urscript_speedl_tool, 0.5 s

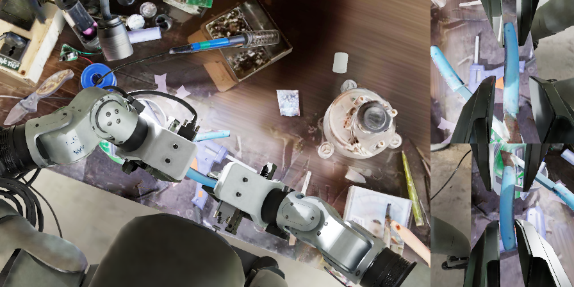R -5 886 79, -76 56 34, 43 4 90, 12. L -49 879 100, 54 78 -32, -50 -1 -87, 29. Camera 1017, 0 99 15, 100 0 0

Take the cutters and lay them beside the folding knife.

speedl(in_tool([0.000, 0.000, 0.000, 0.00, 0.00, 0.00]), a=5) # right
rq_move(255) # right
speedl(in_tool([-0.010, 0.001, 0.016, 0.00, 0.00, -0.01]), a=5) # left
rq_move(167) # left
